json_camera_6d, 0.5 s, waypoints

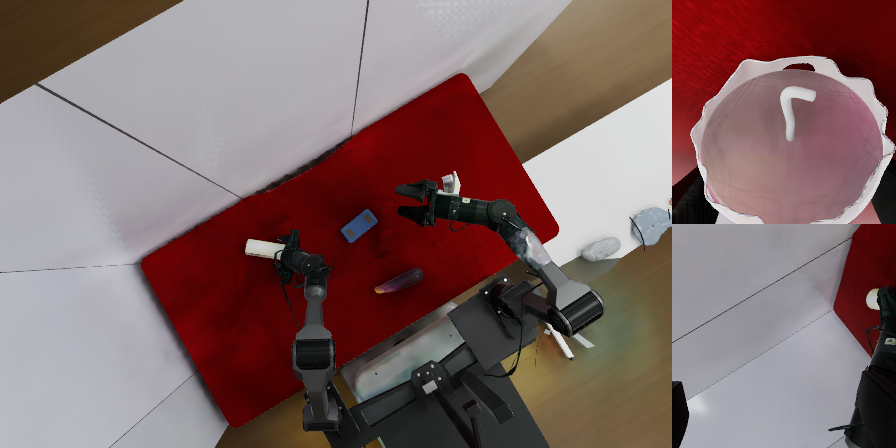R 159 -57 1087, -94 -16 29, 17 51 84, 83. L -173 87 1397, -54 -16 82, -18 98 7, 73. Camera 1423, 0 -6 -100
{"right": {"position": [0.159, -0.057, 1.087], "rotation": [0.287, -0.842, 0.457, 0.169, 0.514, 0.841], "gripper": 0.083}, "left": {"position": [-0.173, 0.087, 1.397], "rotation": [0.820, 0.109, 0.561, -0.178, 0.982, 0.068], "gripper": 0.073}}

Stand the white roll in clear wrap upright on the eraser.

{"right": {"position": [0.159, -0.057, 1.087], "rotation": [0.288, -0.841, 0.457, 0.169, 0.514, 0.841], "gripper": 0.084}, "left": {"position": [-0.176, 0.084, 1.394], "rotation": [0.821, 0.092, 0.563, -0.164, 0.983, 0.078], "gripper": 0.003}}
